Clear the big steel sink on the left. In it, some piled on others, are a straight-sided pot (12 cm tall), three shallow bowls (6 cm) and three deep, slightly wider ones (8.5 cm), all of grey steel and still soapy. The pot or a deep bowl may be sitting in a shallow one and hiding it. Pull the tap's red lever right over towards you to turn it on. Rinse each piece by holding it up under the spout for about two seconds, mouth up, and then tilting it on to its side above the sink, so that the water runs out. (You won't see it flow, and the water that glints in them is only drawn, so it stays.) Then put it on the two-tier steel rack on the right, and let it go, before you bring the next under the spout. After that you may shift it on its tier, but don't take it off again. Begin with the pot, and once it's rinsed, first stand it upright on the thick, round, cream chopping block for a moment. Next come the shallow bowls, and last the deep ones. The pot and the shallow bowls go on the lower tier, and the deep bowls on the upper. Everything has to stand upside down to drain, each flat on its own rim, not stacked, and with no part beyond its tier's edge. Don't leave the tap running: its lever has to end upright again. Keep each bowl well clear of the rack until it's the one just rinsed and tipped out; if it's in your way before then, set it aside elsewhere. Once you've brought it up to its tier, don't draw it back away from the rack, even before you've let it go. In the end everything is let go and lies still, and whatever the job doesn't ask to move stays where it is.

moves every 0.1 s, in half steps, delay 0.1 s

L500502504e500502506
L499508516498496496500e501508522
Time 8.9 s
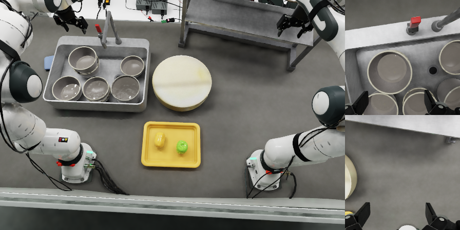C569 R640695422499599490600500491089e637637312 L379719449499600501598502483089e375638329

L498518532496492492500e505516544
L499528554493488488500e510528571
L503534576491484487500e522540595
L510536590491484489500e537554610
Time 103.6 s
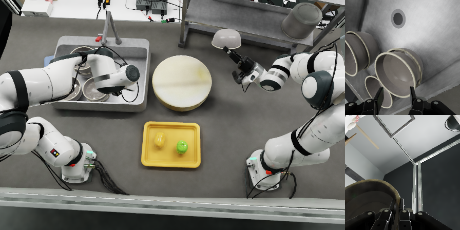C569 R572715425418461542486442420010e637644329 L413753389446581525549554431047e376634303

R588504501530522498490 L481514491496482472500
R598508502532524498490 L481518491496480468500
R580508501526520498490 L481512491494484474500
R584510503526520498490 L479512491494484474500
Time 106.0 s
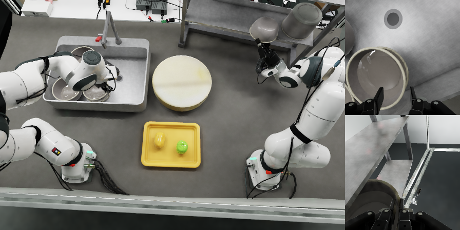C569 R621726450431446547455481413010e654666354 L407762389482598511583521448047e363635295

R522512531500506504490 L496500496
R522514529500506504490 L496500496
R520514527500506504490 L496500496
R520514525500506504490 L496498498
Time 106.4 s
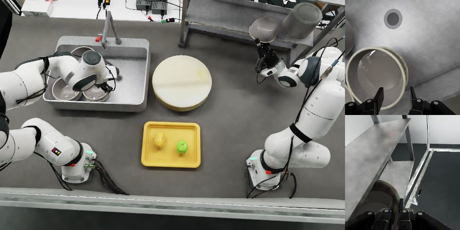C569 R622729451431446547455481413010e654669356 L406762389482598511583521448047e363635295

R520514525502506504490 L496498498
R519510523502506504490 L496498498
R517508521502506504490 L496498498
R517506519502506504490 L496498498
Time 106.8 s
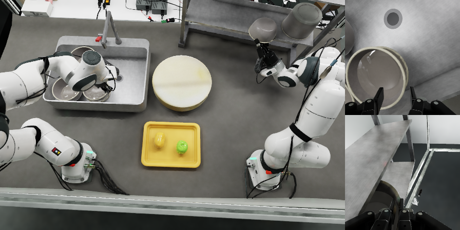C569 R622730452431445547455481413010e655670357 L406762389482598511582521447047e363635295

R517506519500506504490 L496498498
R517506517500506502490 L498500498
R517506517500508502490 L498500496
R517506517500508502490
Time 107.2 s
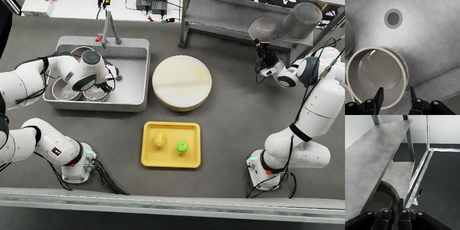C569 R622731452431445547455481413010e655671358 L406762389482598511582521447047e363635295

R517506517500508502490
R517506517500508502490
R519506517500508502490
R517504515500506502490
R513504511
R509502509
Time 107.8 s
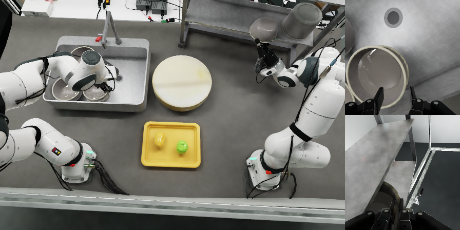C569 R623731453432445548454481413010e655671358 L406762389482598511582521447047e363635295

R509502509
R507502510
R506502508
R504500506
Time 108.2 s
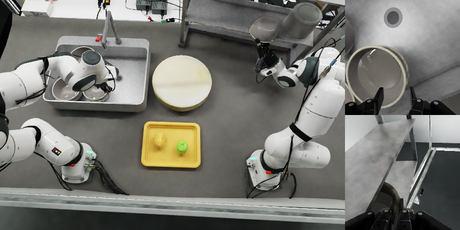C569 R623731454432445549453481414010e655671358 L406762389482598511582521447047e363635295

R504500506
R504500506
R504500504
R504500504
R502500504
R502500504
R502500504
R502500504
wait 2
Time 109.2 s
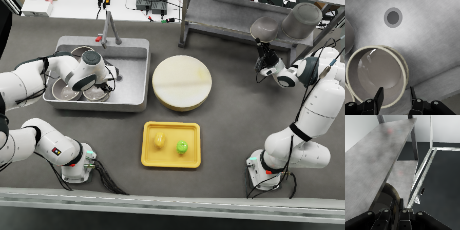C569 R624731455433445549453481414010e655672358 L406762389482598511582521447047e363635295

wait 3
R500500500500500500516 L500520502
R500500500500500500516 L500540502
R500500500500500500516 L500556502
R500500498500500500507 L500570506
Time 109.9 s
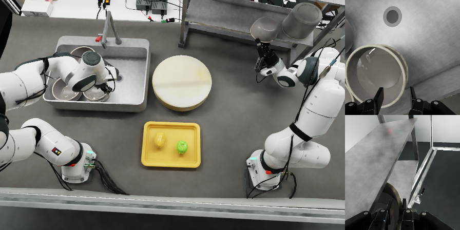C569 R624731455433445549453481414022e656672358 L406763388482598510582521447047e363635295

R511520489493500488500 L499574510
R523540479485500479500 L497574516
R528546462482504469500 L495568518
R524540442482506463500 L491562521
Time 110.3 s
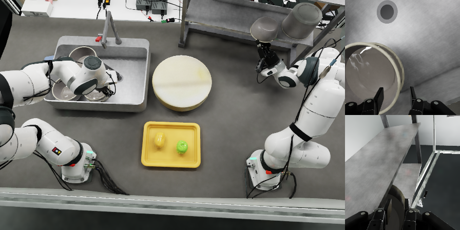C569 R626735456432449553450480416026e656671358 L406771387484598509583519448047e367635299

R513514423489514459500 L491556521504502504500
R498490408497522456500 L489554521504502504500
R484472397503526454500 L491542519504502504500
R475466391505528454500 L493530516504502504500
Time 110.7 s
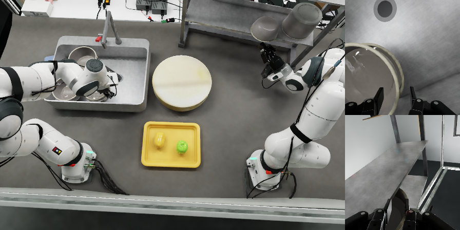C569 R632741451430463562440483422026e656665352 L405777388483598509583519448047e370634305

R468458402503526458500 L495522514504504504500
R467452418500524464500 L495516516504504504500
R461434446492526468500 L497514516504504504500
R456418471488530471500 L497514516504502504500
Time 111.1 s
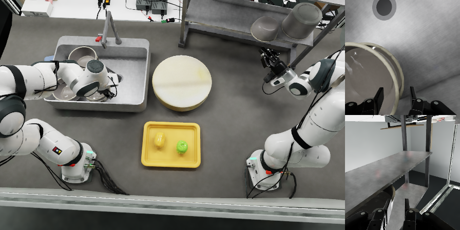C569 R630738442433476571428495431026e651651339 L405779388483598508583519448047e372634307

R453412485486528475500 L497514516504502504500
R451412487487524479500 L497514516504502504500
R466430500489516487500 L497514516504502504500
R483452513494512492500 L497514516504502504500
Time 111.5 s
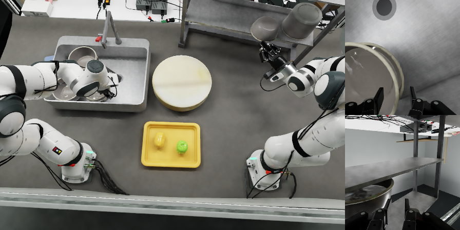C569 R625728445442490581419500442026e644640321 L405779388483598509583519448047e372634307

R500476534496506496500 L497514514
R511494553 L497512512
R512502567 L499506510
R510506571 L499502510
